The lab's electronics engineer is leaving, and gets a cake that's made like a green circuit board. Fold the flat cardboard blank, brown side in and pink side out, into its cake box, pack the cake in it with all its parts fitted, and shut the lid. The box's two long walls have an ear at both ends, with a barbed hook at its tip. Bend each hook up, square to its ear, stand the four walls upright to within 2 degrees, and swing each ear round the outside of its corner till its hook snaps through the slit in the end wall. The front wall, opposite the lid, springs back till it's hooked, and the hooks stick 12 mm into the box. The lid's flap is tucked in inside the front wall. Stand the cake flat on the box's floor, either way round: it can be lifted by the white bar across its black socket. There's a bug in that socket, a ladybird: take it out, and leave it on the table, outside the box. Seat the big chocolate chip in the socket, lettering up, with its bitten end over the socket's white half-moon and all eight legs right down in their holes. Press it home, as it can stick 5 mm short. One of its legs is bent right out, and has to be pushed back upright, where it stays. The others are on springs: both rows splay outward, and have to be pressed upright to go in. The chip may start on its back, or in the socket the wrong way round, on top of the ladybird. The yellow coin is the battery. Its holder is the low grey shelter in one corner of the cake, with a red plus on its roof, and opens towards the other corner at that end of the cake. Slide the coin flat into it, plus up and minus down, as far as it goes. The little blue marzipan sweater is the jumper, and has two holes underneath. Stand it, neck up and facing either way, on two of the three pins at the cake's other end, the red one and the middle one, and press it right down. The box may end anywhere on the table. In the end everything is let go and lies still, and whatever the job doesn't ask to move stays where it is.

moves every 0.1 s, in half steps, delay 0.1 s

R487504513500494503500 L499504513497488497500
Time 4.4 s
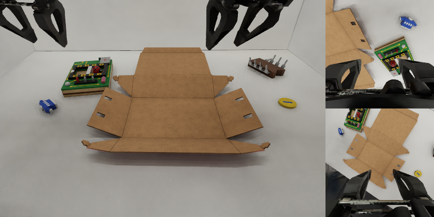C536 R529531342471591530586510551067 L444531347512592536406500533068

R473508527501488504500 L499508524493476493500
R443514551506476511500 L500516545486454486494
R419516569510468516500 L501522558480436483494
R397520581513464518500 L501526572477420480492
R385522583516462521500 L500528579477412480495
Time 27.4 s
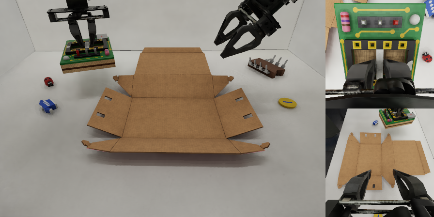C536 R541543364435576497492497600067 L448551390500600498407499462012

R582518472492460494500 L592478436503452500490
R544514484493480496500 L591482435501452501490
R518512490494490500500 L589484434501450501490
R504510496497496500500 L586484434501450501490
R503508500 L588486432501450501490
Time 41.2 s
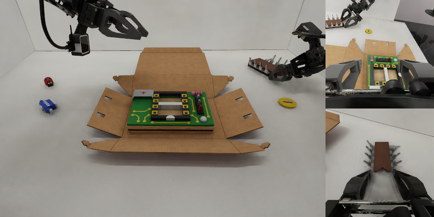C536 R596578401468567567590500543067 L489533364589542481489479403067

R487502513
R489502511
R493504507499500501488
R494502503499500501488
R497504500499500501480
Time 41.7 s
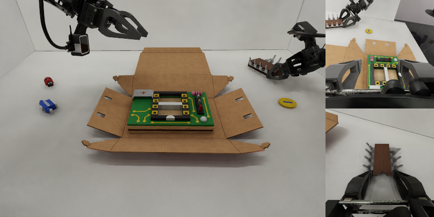C536 R595579403469567567591500542057 L489533364589542482490479403067

R500504497499500501486
R500502497500500500479
R497502497499500501479
R499502499499500501479
hold
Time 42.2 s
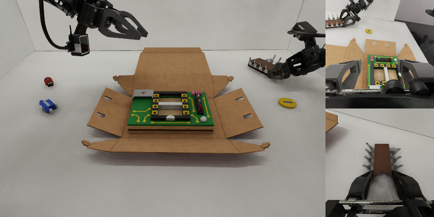C536 R595579403468567567591500543052 L489533364589542482490479403067

hold
R499502499
R499504496
hold
R499504496
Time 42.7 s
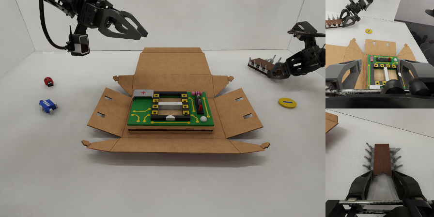C536 R595579403468567567590501543052 L489533364589542482489479403067

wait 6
R496490499
R492478497501500499490
R493460499
R496444501
R480416500
R470398493
R455386486
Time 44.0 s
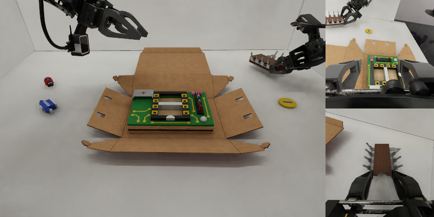C536 R594571400468568566591502542052 L489533364589542482489479403067

R446384480
R434394473504494499490
R424406466503490500490
R408428456504472504490
R400442450504458507490
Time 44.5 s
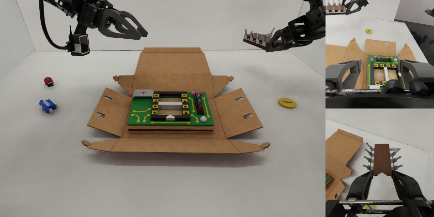C536 R579550393464567564588502548052 L489533364589542482490479403067

R390456443501448510490
R385468439501448510490
R378472435499446510490
R378472435499448510490
R380470436499448510490
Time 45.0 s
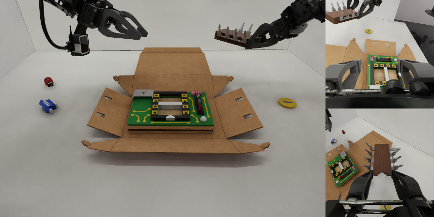C536 R555545380437564543563509577052 L489533364589542482490479403067

R380468442499448510490
R383476439494448511490
R381480438493448510490
R385482442492450508490
R394482445492454506490
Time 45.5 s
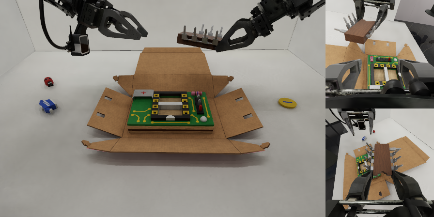C536 R530541365422561512528517594052 L489533364589542482490479403067

R418484460494466506490
R438486472496474504490
R466490491500488503490
R483492500
R496492510
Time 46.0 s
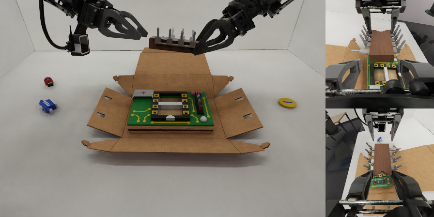C536 R519540358420560495510521597052 L489533364589542482490479403067

R500492511
R499492510
R499494510
R497494511
R497494511
R497492508
R497492508
R497492508
R497492511
R497492508
R497494508
R499494507
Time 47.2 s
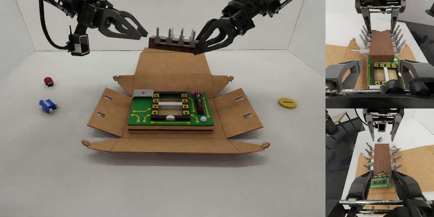C536 R518540359420559495510521597052 L489533364589542482490479403067

R497494508
R499494507
R499496507
R497494508
R499496507
R499496507
R499496507
R497494508
R499496507
R497496506
R497496506
R499498504 L508500497500498500500
R500498503 L517500492
L524508487499498501500
L528514486499498501500
L527516487
L518512490
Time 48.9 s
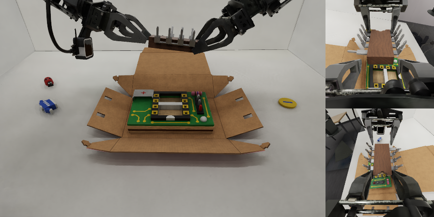C536 R518539359420559495510521597052 L492535363589542483492478403067

L517510494
L517510494
L518512493
L516508493
L514508494
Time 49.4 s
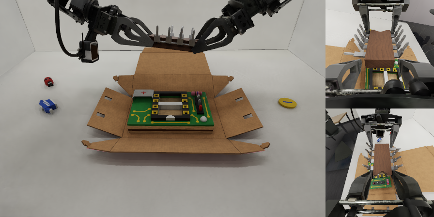C536 R518539359419559496510520597052 L495536362589542483492479403067

L514508494
L511508494497502500488
L507504496497502500488
L506502494497502500480
L501498499500502500486
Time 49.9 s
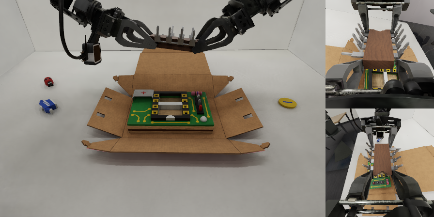C536 R518539359419559496510520597052 L496537362589542483492478403052

L503498497500502500479
L503498497500502500479
L504498499500502500479
L504498499
L503498497
L503498497
L504498499
L503498497
L503498497
L504498496
L503498497
L503498497
L504498496
L503498497
L503498497
hold
L503498497
L504498499
R499502499500500497508 L507492499
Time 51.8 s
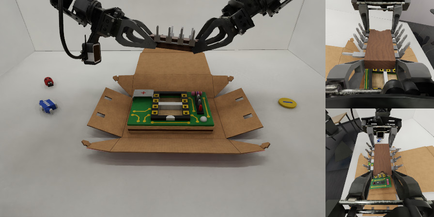C536 R518539359419559496510520597052 L496537362589542483492478403052

L508484500501500499490
R499504499500500497516 L507488499
R501502499501500499516 L507490496
R508496500500498500510 L506492500
R516488504 L500494503
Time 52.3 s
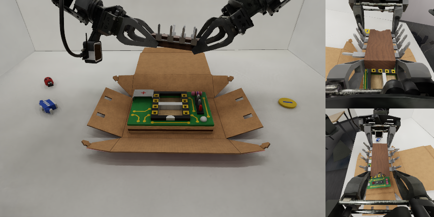C536 R518539360420560497511519598066 L497536361589543482490478403052

R528476506 L497498506
R540468509501500501500 L497496506
R548460509 L497498506
R549458507 L497500506
R535466507 L496496507516504496490
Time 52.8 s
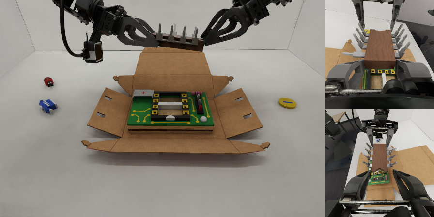C536 R526533360420560498511519598067 L498536361589542481490478403052

R520478503 L496496507528512494490
R510484501 L497492506552524487490
R508484500 L499488504572534482490
R511484503 L499486504586540479490
R508484503 L500484503592544476490
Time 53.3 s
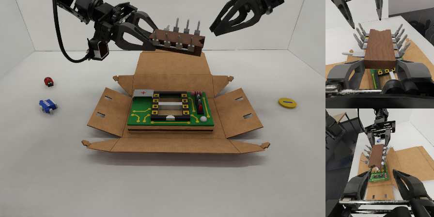C536 R529530360420560497511519598067 L497535359588542479468520407052

R508482503 L501482504596544475490
R508482503 L501480504596544475490
R506482503 L503478503598544473490
R506486503 L503478503596544472490
R500488500 L503478503596544472490
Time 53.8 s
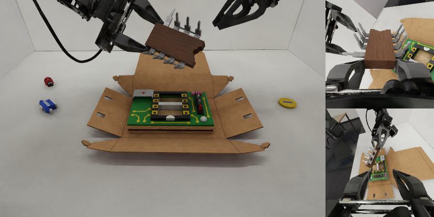C536 R530527360420560497511519598067 L498533358588540475453580462052

R494490497497496500500 L503478503598544470490
R484496493492496497500 L504476504599544469490
R475502489483496494500 L503476506598544468490
R459508484480494492500 L501478504598544468490
R451512484479492490500 L501478504596544466490
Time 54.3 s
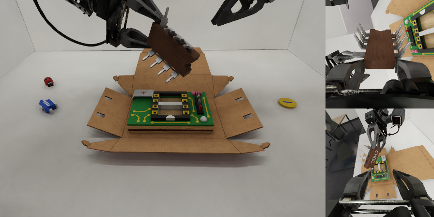C536 R528526359421561494512525596067 L498531356587539471472589535052

R446516483479492490500 L501476504592540468490
R445516482479494490500 L503476506589538468490
R448514482479494490500 L503480506569528473490
R451512482479492490500 L501484507551520480490
R462510484486492492500 L500486511528508489490
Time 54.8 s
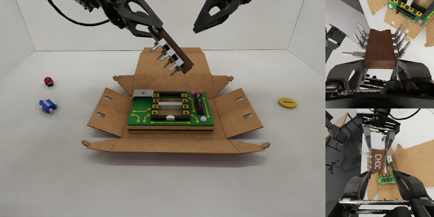C536 R516528355426565482513540591067 L499528355587538467510551586052

R472510489489494494500 L501488510514502494490
R483508494494496497500 L500492511507498496490
R492506497 L499498510503496497490
R497502497 L497496508
R499500496 L499498510
